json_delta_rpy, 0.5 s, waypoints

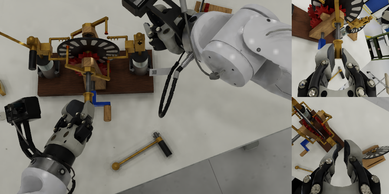R 558 -68 232, 64 37 -67, 55 -84 6, 12. L 463 94 148, 75 -56 -35, -19 -69 70, 16. Camera 204 50 925, 30 -9 -95, -29 -96 0

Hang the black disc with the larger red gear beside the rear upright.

{"right": {"position": {"x": -9.0, "y": -45.5, "z": -28.9}, "rotation": {"roll": 3.9, "pitch": -2.3, "yaw": -33.6}, "grip": 0.09}, "left": {"grip": 0.00}}
